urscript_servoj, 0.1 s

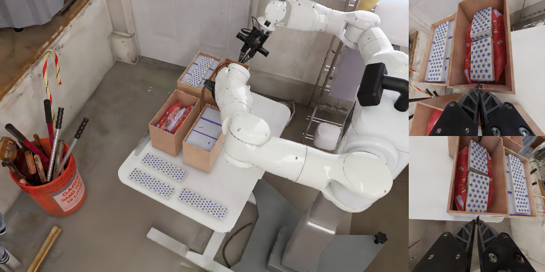R joints -26 -24 26 -73 10 -7 68, 518 -332 137, 31 43 -85, 93 3 36, 0. L joints -7 -80 23 -77 -64 38 -16, 518 -116 139, 35 -36 -86, -93 -5 -36, 0. Camera 144 737 1211, 26 -51 -82, -89 -45 0
servoj([-0.4489, -0.4138, 0.4555, -1.2753, 0.1813, -0.1242, 1.1911]) # right
rq_move(255) # right
servoj([-0.1283, -1.4047, 0.4002, -1.3522, -1.1170, 0.6674, -0.2854]) # left
rq_move(255) # left

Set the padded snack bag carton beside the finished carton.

servoj([-0.4740, -0.4350, 0.4498, -1.2610, 0.1860, -0.1457, 1.1629]) # right
servoj([-0.0954, -1.4216, 0.4015, -1.3441, -1.1135, 0.6442, -0.2569]) # left
